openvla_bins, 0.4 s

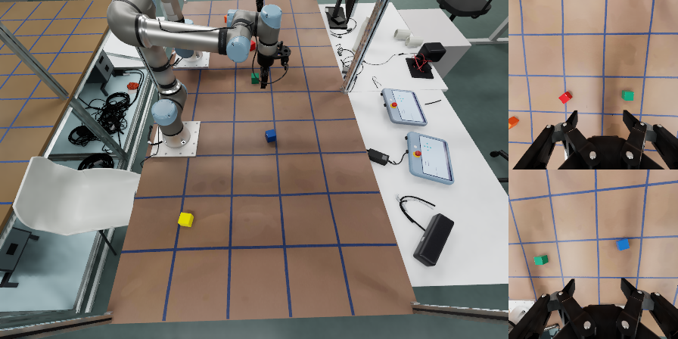R 41 -423 1061, -6 40 91, -1 92 -40, 88. L 32 -894 1311, 2 46 89, 4 89 -46, 88. Camera 1013, -1 -49 -87

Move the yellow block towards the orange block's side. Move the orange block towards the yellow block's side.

90 206 107 125 131 130 255 96 73 182 125 114 103 255
